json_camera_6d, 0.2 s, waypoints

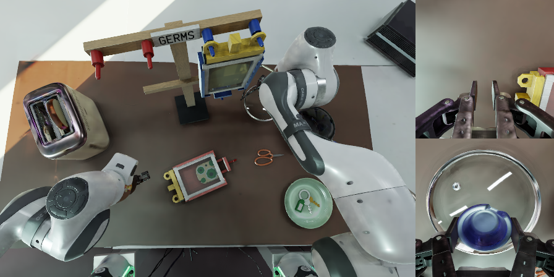R 245 -164 724, -2 17 98, 76 64 -9, 64. L -257 156 648, -2 15 99, 92 -37 8, 24. Camera 763, 2 -15 -99
{"right": {"position": [0.245, -0.164, 0.724], "rotation": [0.646, -0.749, 0.146, 0.763, 0.639, -0.095], "gripper": 0.064}, "left": {"position": [-0.257, 0.156, 0.648], "rotation": [-0.381, -0.915, 0.130, 0.924, -0.374, 0.079], "gripper": 0.024}}

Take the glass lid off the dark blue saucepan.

{"right": {"position": [0.244, -0.162, 0.733], "rotation": [0.666, -0.735, 0.126, 0.746, 0.660, -0.091], "gripper": 0.024}, "left": {"position": [-0.257, 0.156, 0.648], "rotation": [-0.382, -0.915, 0.130, 0.924, -0.375, 0.080], "gripper": 0.024}}
